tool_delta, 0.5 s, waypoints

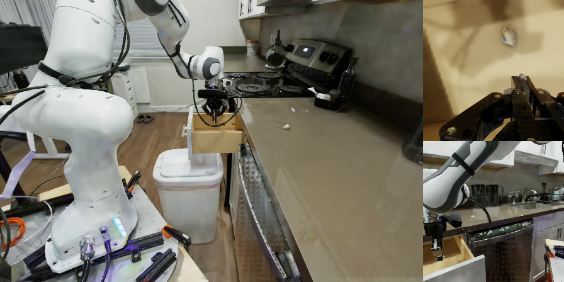R 17 419 965, 2 100 -2, -99 2 16, 8. Camera 350, 0 49 87, 100 0 0

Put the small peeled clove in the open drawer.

R497501555498499502492
